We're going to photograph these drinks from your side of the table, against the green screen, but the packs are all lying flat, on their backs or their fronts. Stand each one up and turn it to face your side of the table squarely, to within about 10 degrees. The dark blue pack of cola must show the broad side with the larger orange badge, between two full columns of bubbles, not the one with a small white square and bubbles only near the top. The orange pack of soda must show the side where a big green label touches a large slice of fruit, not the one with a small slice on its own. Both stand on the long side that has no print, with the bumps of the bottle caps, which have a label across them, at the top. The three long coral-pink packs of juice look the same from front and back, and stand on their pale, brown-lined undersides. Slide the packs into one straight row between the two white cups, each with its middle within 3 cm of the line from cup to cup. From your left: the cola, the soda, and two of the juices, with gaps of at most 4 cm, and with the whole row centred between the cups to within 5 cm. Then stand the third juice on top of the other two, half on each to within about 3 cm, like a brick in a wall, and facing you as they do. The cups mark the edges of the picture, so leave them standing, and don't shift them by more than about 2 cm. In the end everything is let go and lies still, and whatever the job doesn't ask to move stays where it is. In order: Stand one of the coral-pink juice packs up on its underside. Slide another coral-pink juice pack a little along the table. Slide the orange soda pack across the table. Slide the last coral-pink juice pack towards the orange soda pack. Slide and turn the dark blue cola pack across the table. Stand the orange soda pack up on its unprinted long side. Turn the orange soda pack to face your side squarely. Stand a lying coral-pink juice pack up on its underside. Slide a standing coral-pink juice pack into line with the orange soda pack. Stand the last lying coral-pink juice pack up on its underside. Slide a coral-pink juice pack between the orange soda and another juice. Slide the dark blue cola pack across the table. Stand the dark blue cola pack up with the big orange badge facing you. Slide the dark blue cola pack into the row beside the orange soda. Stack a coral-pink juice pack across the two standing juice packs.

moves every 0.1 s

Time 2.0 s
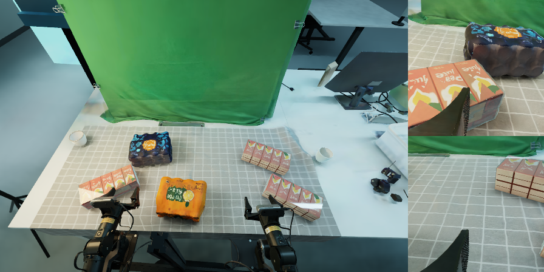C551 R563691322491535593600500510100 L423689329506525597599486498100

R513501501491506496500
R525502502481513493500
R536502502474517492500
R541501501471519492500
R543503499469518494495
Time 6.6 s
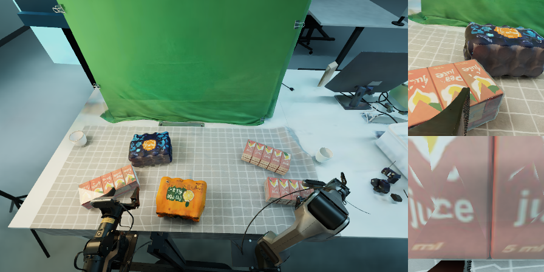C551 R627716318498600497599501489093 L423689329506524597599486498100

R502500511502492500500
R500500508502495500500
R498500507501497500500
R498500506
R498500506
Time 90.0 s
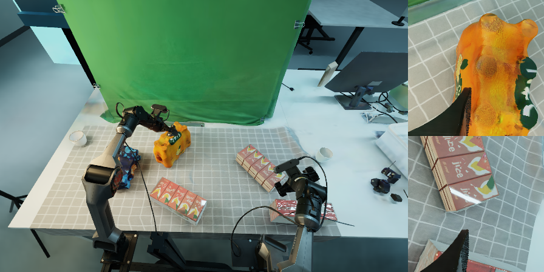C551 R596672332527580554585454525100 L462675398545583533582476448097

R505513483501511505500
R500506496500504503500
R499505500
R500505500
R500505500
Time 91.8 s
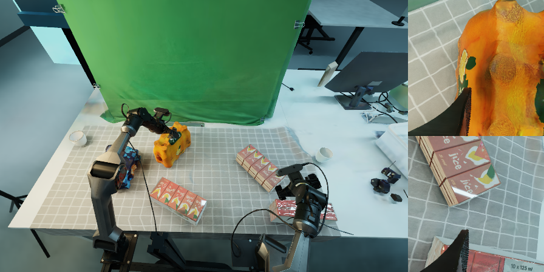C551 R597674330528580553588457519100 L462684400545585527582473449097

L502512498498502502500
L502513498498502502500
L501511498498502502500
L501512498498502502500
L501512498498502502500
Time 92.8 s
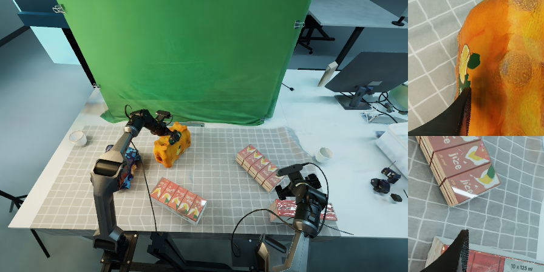C551 R597674330528580553588457519100 L463689400544587523581472449097

L500506498
L501505498500501502460
L501505498500501502460
L500505498500501502460
L500505498499501501460
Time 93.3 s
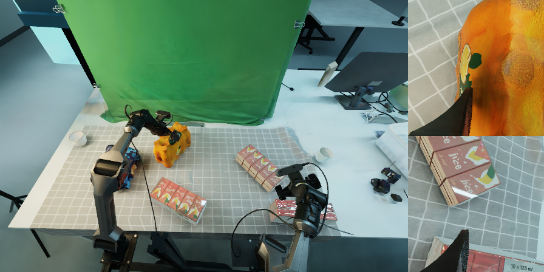C551 R597674330528580553588457519100 L463689400544587523581472449095

L500504498499501501460
L500504498
L500504498
L500504498
L500503498
L500503498
L500503498
L500503499
L501503499
L500503499
L500503499
L500502499
L500502499
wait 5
L500500500499493501490
L500500500498485501490
L499500500497478501490
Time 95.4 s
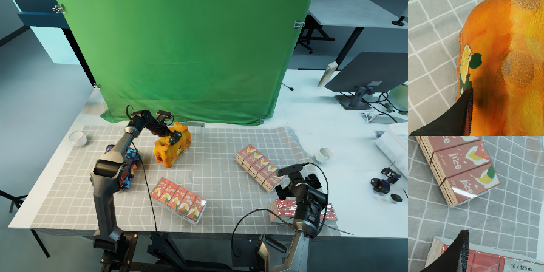C551 R597674330528580553588457519100 L464689400541587525583475450094

L498500500497471499490
L495501501496466498490
L492501503496464497490
L490502505495464497490
L489502505495464497490
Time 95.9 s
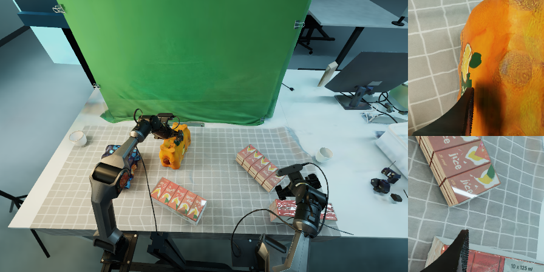C551 R597674330528580553588457519100 L467689398531589534594476476093

L486502506493462497490
L484502506492461497490
L482502506491460496490
L481502505490460495490
L480502503489460493490
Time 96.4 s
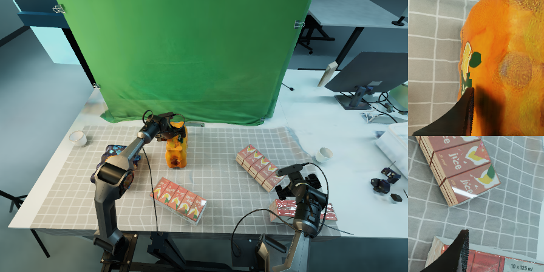C551 R597674330528580553588457519100 L468689399520590539597476504092

L480502501488459492490
L481502500488459490490
L483502498488458488490
L486503497489459486490
L488503496490459485490
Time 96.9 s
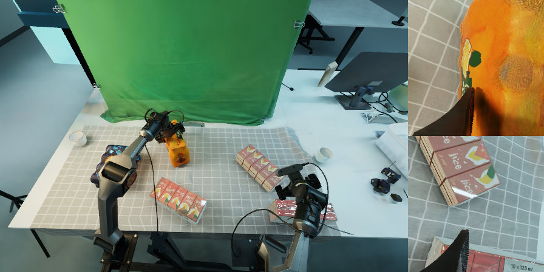C551 R597674330528580553588457519100 L465689400512592538589473536092

L489503496490459483490
L490503495490458482490
L492503495489457481490
L494504494489457479490
L495504494489457479490
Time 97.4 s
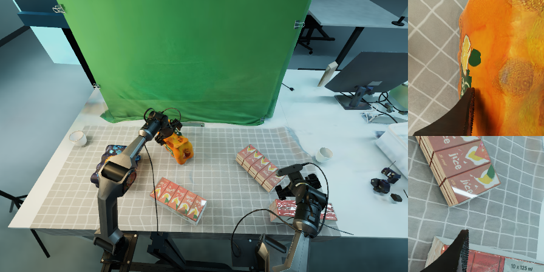C551 R597674330528580553588457519100 L463688400510592538568465564092

L496505494489457479490
L497505493489457480490
L498505493489457480490
L498506493490464483490
L498506493491472486490
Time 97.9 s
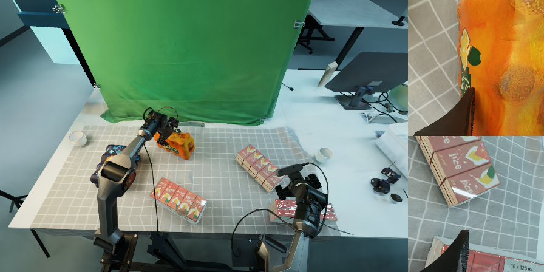C551 R597674330528580553588457519100 L463688400510592539542461582091

L499506492491479488490
L499506492492482489490
L499505492492482490490
L499505493492483490490
L499505493492483490490
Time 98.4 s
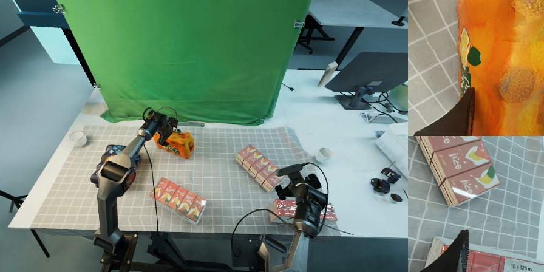C551 R597674330528580553588457519100 L463688400511592538537461584091

L499505493493484491490
L499505493493485492490
L499505493493485492490
L499505493493485492490
L499504494494486493490
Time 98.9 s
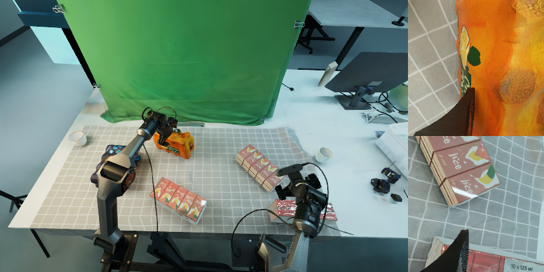C551 R597674330528580553588457519100 L463688400512592537535461585091

L500504494494487493490
L500504494494487494490
L500504494495488494490
L500504495495488494490
L500504495495489494490
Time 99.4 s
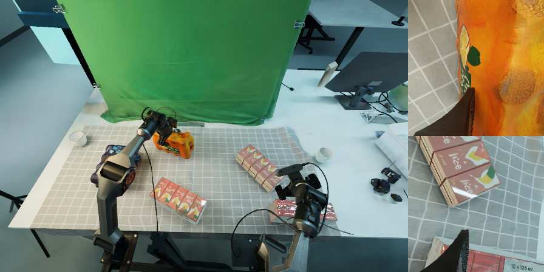C551 R597674330528580553588457519100 L463688400512592537533461586091

L500504495495489495490
L500504495495489495490
L500504495495489495490
L500504495495490495490
L500504495495483494490
L500504495495476492490
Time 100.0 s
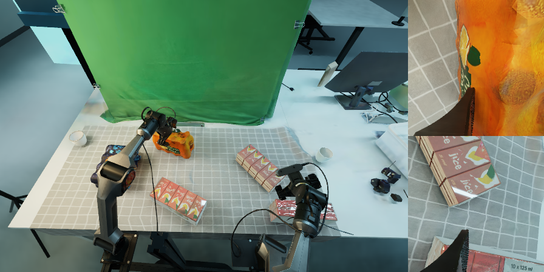C551 R597674330528580553588457519100 L462688400512592536531462587091

L500504496495469492490
L500505496495466492490
L500505496496473493490
L500506496496480494490
L501506497496486495490
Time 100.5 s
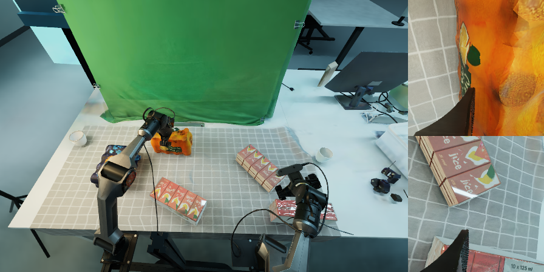C551 R597674330528580553588457519100 L462688399508592538508462592091

L502505497497488496490
L502505497497489496490
L502505497497490496490
L502505497497490496490
L502505497497490496490
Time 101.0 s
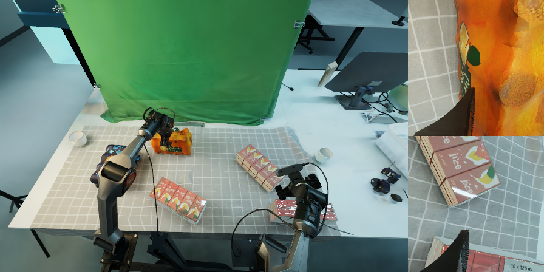C551 R597674330528580553588457519100 L462688399507593537506462592091

L502504497497490496490
L502504497497491496490
L502504497497491496490
L502504497497491496490
L502504497497491496490
L502500498498493496514
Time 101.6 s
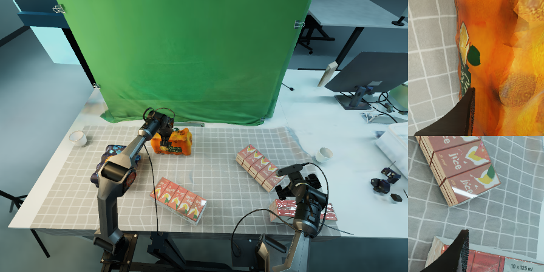C551 R597674330528580553588457519100 L462688399507593537506462592091

L501495498499494496510
L502490498501496495508
L501482496503500497500
L500482495503501498500
L500483495
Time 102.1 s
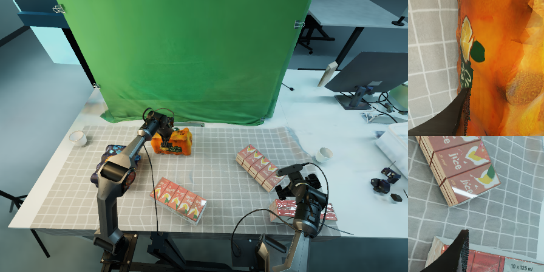C551 R597674330528580553588457519100 L462689399509592537502462593100

L500484497
L500484498
L500485498
L500485498
L500485498
L500487499
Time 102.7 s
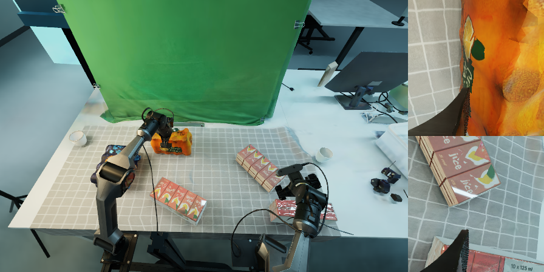C551 R597674330528580553588457519100 L462688398510593536502463593100

L500488502
L500491503
L500494504
L500495504
L500496504
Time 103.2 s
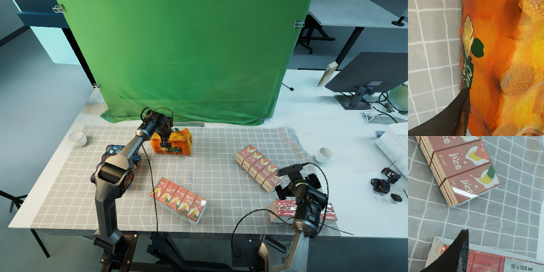C551 R597674330528580553588457519100 L462686397510592537501463593100

L501496504
L501497503
L500498502
hold
L501502502
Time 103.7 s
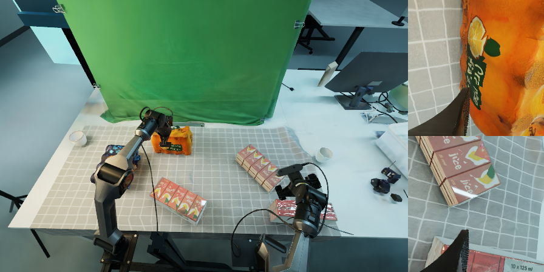C551 R597674330528580553588457519100 L462685397510592538501462592100

L501502502
L501502502
L501502502
L501502502
L501502502
L500502501
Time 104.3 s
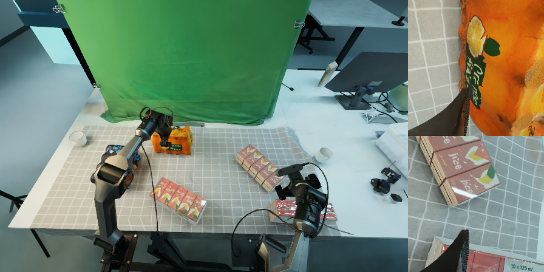C551 R597674330528580553588457519100 L462685398510592538501461592100

L500502501
hold
hold
hold
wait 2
R497503521494494504500 L500486498502500499500
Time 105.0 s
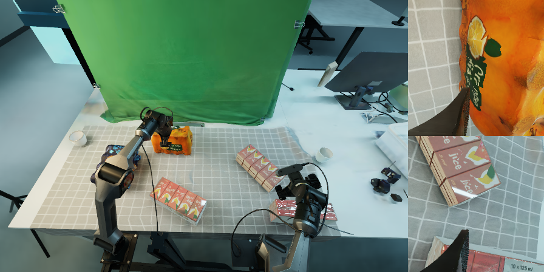C551 R597674330528580553588457519100 L462685398510592538501462592100

R495506542489489508500 L500473495504500499500
R492512557485485510500 L495461493507501499500
R488518560483484511500 L490452491510502499500
R484526557483484511500 L470459486509503502500
R481530553483485510500 L452470481507505506500
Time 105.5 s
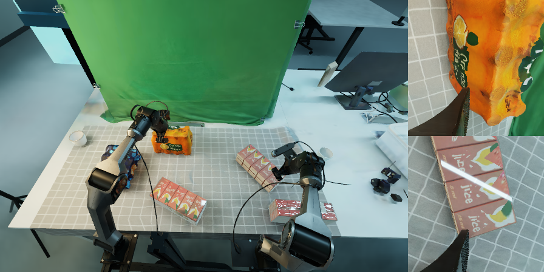C551 R595681353507592538587476542100 L458671395513587547503452588100

R478535549484485510500 L438481477505505509500
R476538546484486510500 L435486473504505510500
R474542541485486509500 L439488468504505510500
R472545538486486509500 L441489465504506510500
R480530523490490506500 L445492460504506511500
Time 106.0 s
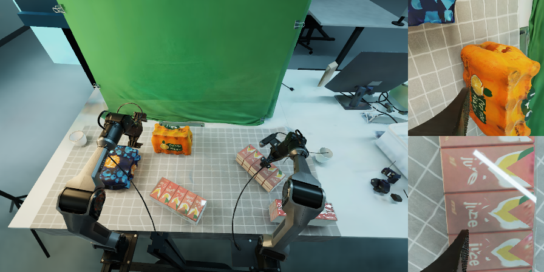C551 R588697371491598520581495559100 L434665386505586552514448585100

R488514510494495503500 L447494457504506511500
R493502501497498501500 L451498453504506512500
R496498499 L454501451503506512500
R497499498 L459506448502506513500
R497499497 L461509446502505513500
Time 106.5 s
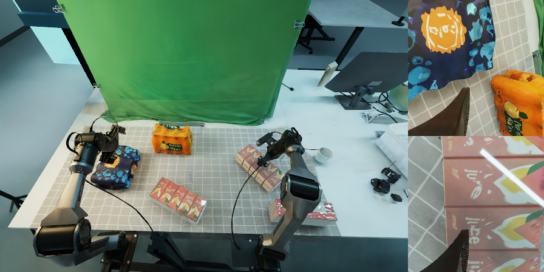C551 R586700374488598516578500563100 L411665364493583556530448580100

R498500498 L466513443502505514500
L470516443501505515500
L475522442500505515500
L478526442499505515500
L487518462500504511500
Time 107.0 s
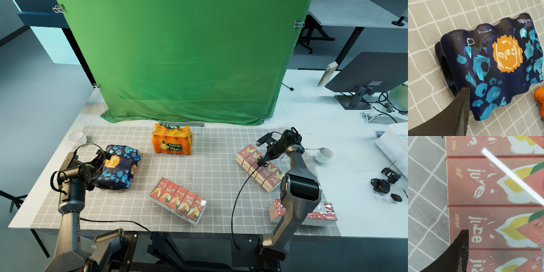C551 R585700374487598515578501563100 L399672341480580557544456578100

L495509482500503506500
L500502496
hold
hold
hold
